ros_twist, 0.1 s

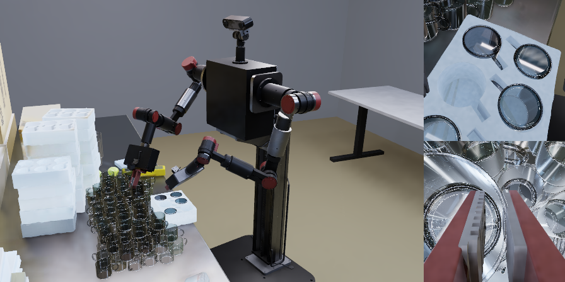R 568 -8 211, 48 25 -84, 31 -95 -11, 8. L 381 -6 167, 1 -76 -65, -97 -16 16, 69. Base. Camera 1169 1456 964, -52 -78 -34, -83 56 0

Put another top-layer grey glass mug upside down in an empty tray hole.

right_twist: {linear: {x: -0.035, y: -0.044, z: 0.052}, angular: {x: 0.72, y: -0.13, z: 0.07}}
right_gripper: {position: 0.002}
left_twist: {linear: {x: 0.035, y: 0.012, z: 0.072}, angular: {x: -0.57, y: 0.30, z: 0.17}}
left_gripper: {position: 0.070}
cmd_vel: {linear: {x: 0.000, y: 0.000}, angular: {z: 0.00}}
